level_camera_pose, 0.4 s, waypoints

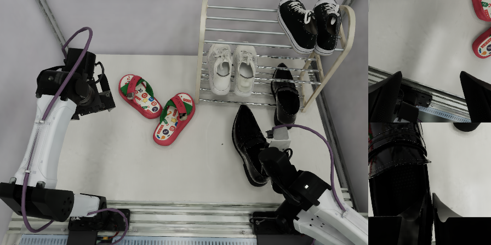R 289 842 357, 10 56 82, 99 -13 -3, 7. L -274 693 445, -19 87 46, 94 2 34, 86. Camera 975, 0 86 50, 100 0 0
R572710339510556582599487497007 L431673361481587546594502534086

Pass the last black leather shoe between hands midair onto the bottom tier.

R576712341519550585598488485000 L424674363488589543596501526087
